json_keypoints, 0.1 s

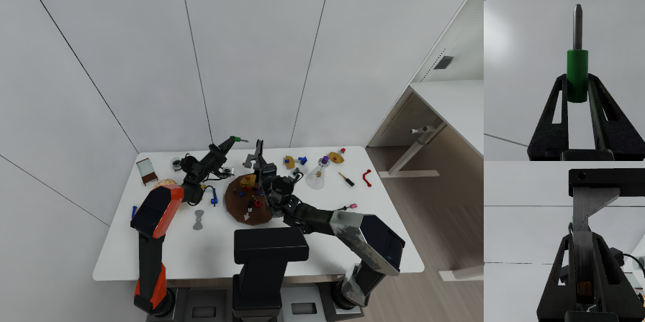R 362 -43 273, 98 21 -1, -1 0 -100, 14. L 467 51 269, 61 -72 33, 35 -13 -93, 16. Camera -75 21 831, 62 0 -79, -3 -100 -2
{"right": {"points": [245.1, -68.4, 274.2, 362.5, -42.8, 290.2, 362.3, -42.9, 256.4]}, "left": {"points": [393.7, 138.1, 229.8, 472.8, 49.1, 252.7, 460.4, 53.6, 285.8]}}

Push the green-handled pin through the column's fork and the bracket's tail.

{"right": {"points": [245.3, -68.5, 274.2, 362.6, -42.9, 283.3, 362.4, -42.9, 263.3]}, "left": {"points": [392.7, 133.8, 229.1, 469.5, 46.1, 259.1, 462.6, 48.6, 277.7]}}
